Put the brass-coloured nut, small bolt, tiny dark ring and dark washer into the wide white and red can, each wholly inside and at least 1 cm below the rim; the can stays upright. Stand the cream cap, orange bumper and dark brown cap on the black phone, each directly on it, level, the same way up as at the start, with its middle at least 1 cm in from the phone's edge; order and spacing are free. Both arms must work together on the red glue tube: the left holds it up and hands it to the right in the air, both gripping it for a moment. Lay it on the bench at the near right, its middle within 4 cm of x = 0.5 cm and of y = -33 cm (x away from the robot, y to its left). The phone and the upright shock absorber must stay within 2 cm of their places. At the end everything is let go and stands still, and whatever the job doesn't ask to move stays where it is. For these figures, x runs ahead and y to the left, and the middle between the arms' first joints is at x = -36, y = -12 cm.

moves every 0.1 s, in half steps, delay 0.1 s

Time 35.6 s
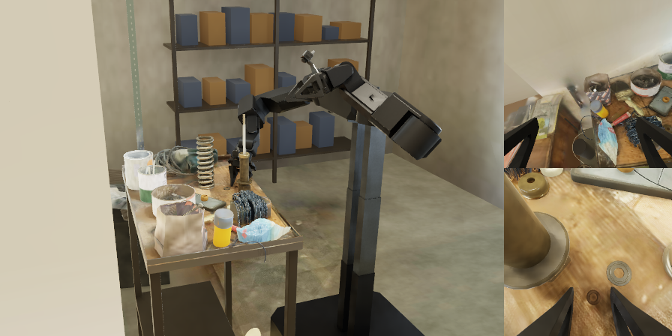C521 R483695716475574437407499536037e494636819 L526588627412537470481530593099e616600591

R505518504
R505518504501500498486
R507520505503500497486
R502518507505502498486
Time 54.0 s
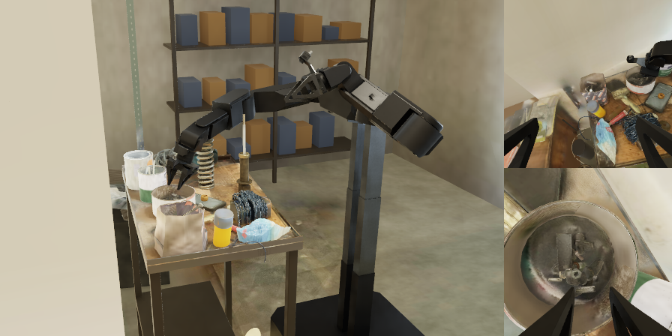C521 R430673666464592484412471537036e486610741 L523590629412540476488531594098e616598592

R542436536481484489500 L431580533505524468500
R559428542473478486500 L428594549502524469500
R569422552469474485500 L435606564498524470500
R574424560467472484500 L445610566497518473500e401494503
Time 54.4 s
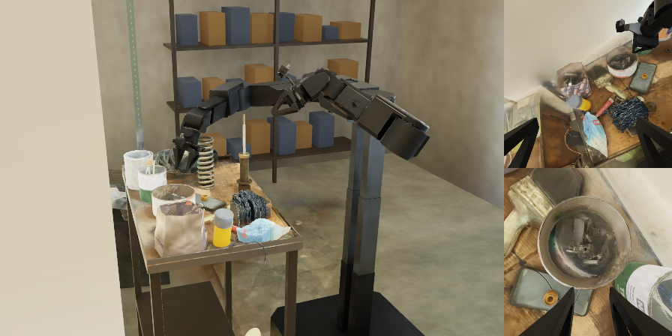C521 R438661674474591467406484531036e480607762 L511605637418557490510531594098e604599591

R579426566467472486505 L451610572494516475483e395494510
R583432572467472486505 L457610574488518473483
R586444581464474487508 L458608578489522471477
R585456589465476486506 L460616571490520467485
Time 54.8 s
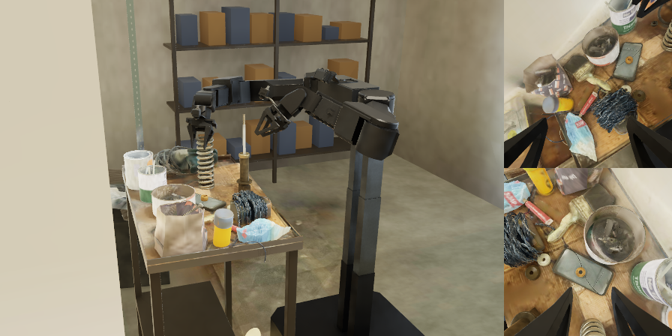C521 R452644687491581442401499514041e480606790 L502625651428570496527534590077e584599593

R593482598469478485507 L462614565489520466485
R593492598469482487505 L464610561487522466493e398496543
R609504594468482489500e562552626 L466604556485526463500e405488547
R614516587468484489500 L468596548482528460500
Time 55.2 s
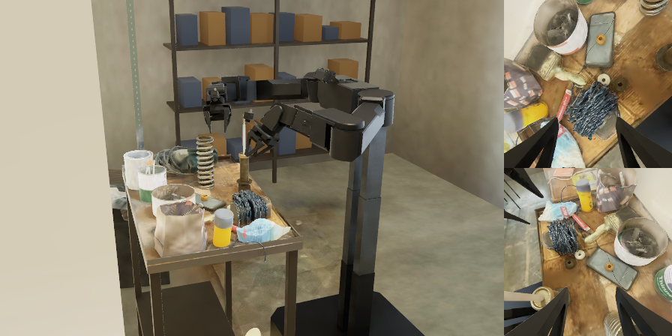C521 R469636706506563423400507498048e489611816 L496648665448585500551532580058e563602600

R632536565467482486500 L461582537484528461500
R633542549467484484500 L465586534485530459500
R637548531470482483500 L464580525485528459500e417480568
R632550521473482486500 L469580523485528459500e415476578
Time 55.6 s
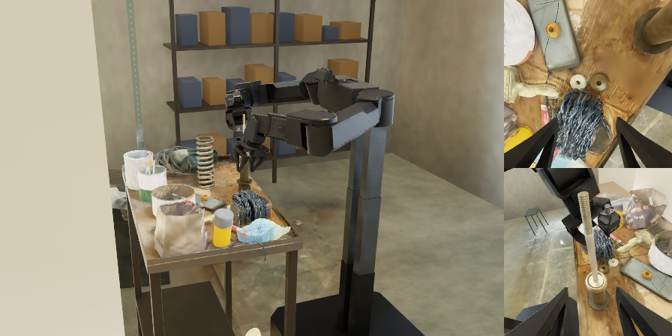C521 R492640717519539410402512484049e501620834 L492666675476597500578519559058e546602610

R612544512477484486500 L465560509483524469500
R592538509484488486500 L470546506488516473500
R559530506489492490500 L477542498490510480500
R544528507494494492500 L485542501493506485500e463486551
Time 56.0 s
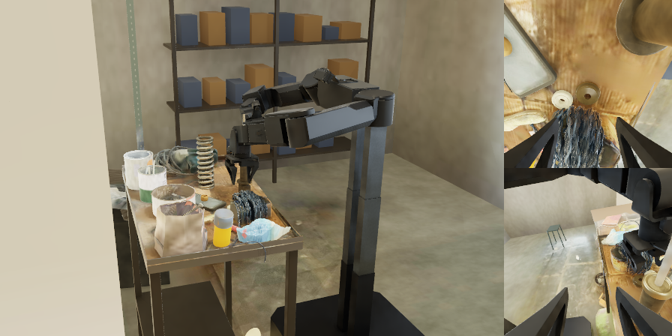C521 R512646718531522407405514472049e506627838 L488677678498600494591504541058e534600623

R520520503 L496544499497502490500e474486538
R511512504 L493536489494500500500
R506508502 L490510492
R506508502 L496504494
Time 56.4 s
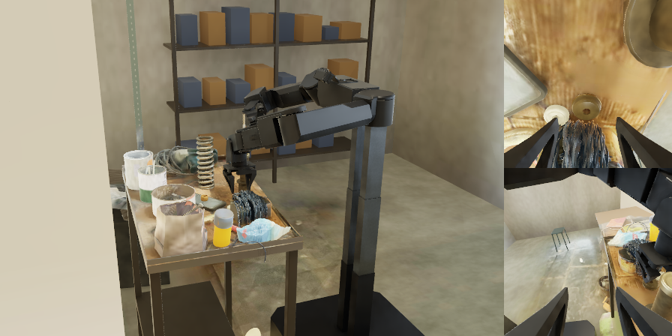C521 R515648719532520407406515470049e507629838 L488685679504600492592499539058e529601628

R506508502 L498502495
R506508502 L498502495
R506508502 L498502495
R504504501 L498502495
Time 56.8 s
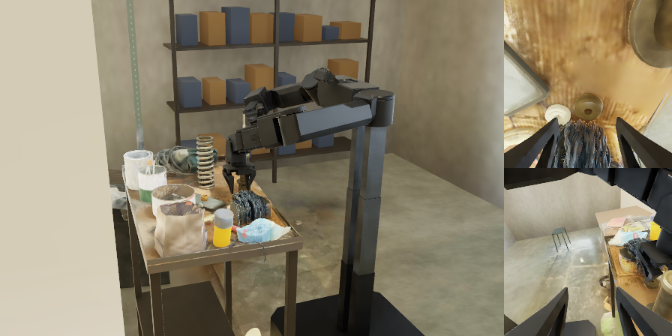C521 R516649719533520408406516470049e507630839 L487685679504600492592500539058e529601628

L497500497
hold
hold
hold
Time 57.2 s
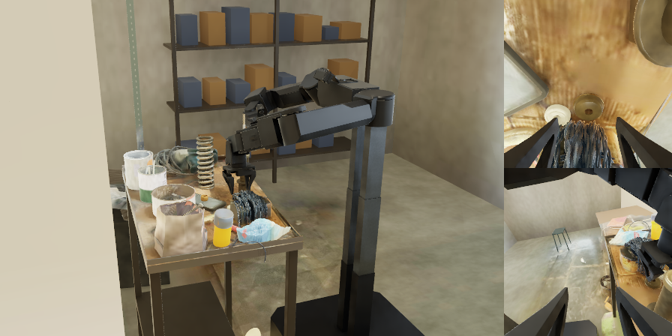C521 R516649719533520408406516470049e507630839 L487686678504600492592500540058e529601629

hold
L499514504500506500500
L502530507500510500500
L504542506
L509552503
L511548500
